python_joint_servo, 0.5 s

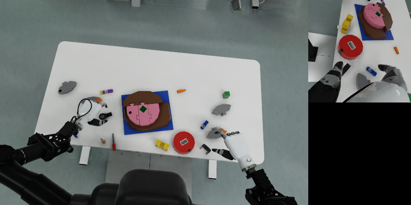R joints 56 -96 -19 120 -83 -44 16, 297 -282 177, 26 64 -72, 94 0 34, 61, tips 20 115 191, 22 191 203, -4 127 155, -24 136 149, -45 144 144. L joints -70 61 22 -106 87 28 16, 403 222 81, 17 -64 -75, 98 7 16, 57, tips 4 95 201, 4 183 214, 23 124 157, 41 135 149, 59 146 140. Camera 66 -23 1223, 34 1 -94, 9 -100 2
right.servo_j([0.972, -1.678, -0.328, 2.093, -1.443, -0.773, 0.274])
right.gripper.move(0.061)
right.move_thumb(0.020, 0.115, 0.191)
right.move_index(0.022, 0.191, 0.203)
right.move_middle(-0.004, 0.127, 0.155)
right.move_ring(-0.024, 0.136, 0.149)
right.move_little(-0.045, 0.144, 0.144)
left.servo_j([-1.216, 1.061, 0.387, -1.848, 1.517, 0.493, 0.287])
left.gripper.move(0.057)
left.move_thumb(0.004, 0.095, 0.201)
left.move_index(0.004, 0.183, 0.214)
left.move_middle(0.023, 0.124, 0.157)
left.move_ring(0.041, 0.135, 0.149)
left.move_little(0.059, 0.146, 0.140)

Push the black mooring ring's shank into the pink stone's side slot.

right.gripper.move(0.064)
right.move_thumb(0.019, 0.116, 0.191)
right.move_index(0.021, 0.190, 0.203)
left.servo_j([-0.962, 1.070, 0.260, -1.806, 1.283, 0.616, 0.349])
left.gripper.move(0.061)
left.move_thumb(0.005, 0.096, 0.201)
